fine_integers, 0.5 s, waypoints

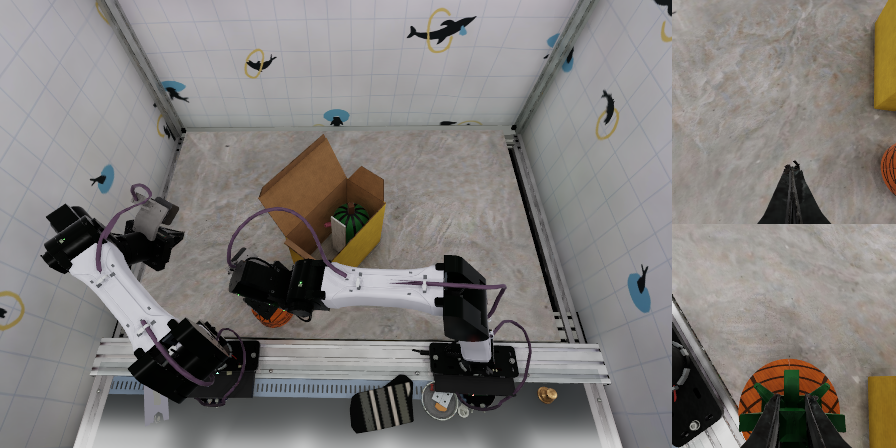R 117 183 183, 37 51 -78, 83 -56 3, 13. L 198 352 262, 61 -35 -71, -49 -87 1, 0. Camera -165 -14 946, 50 4 -87, 2 -100 -3
11695,18260,18332,-23966,-12841,-8603,1331,19841,35155,26195,26428,-6907,10871,0

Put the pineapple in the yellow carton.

11860,18828,19478,-23503,-12525,-8937,0,19852,35079,26239,26384,-6918,10923,0
